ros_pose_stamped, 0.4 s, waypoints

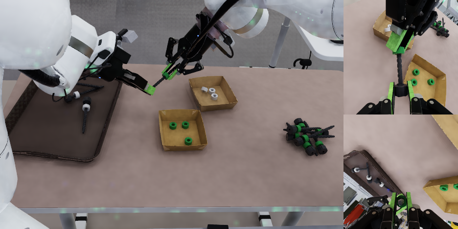R 564 105 122, -14 60 -79, -60 -69 -41, 21. L 515 169 97, 7 -79 -61, -78 -42 46, 25. Camera -256 197 709, 73 -10 -67, -7 -99 8
right_pose: {position: {x: 0.5644, y: 0.1055, z: 0.1220}, orientation: {x: -0.904, y: 0.281, z: 0.165, w: 0.279}}
right_gripper: {position: 0.0210}
left_pose: {position: {x: 0.5152, y: 0.1689, z: 0.0971}, orientation: {x: 0.814, y: -0.375, z: 0.219, w: 0.385}}
left_gripper: {position: 0.0254}

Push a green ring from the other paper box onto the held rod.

right_pose: {position: {x: 0.5430, y: 0.1316, z: 0.1100}, orientation: {x: -0.903, y: 0.282, z: 0.163, w: 0.280}}
right_gripper: {position: 0.0000}
left_pose: {position: {x: 0.5147, y: 0.1682, z: 0.0973}, orientation: {x: 0.814, y: -0.375, z: 0.219, w: 0.385}}
left_gripper: {position: 0.0001}
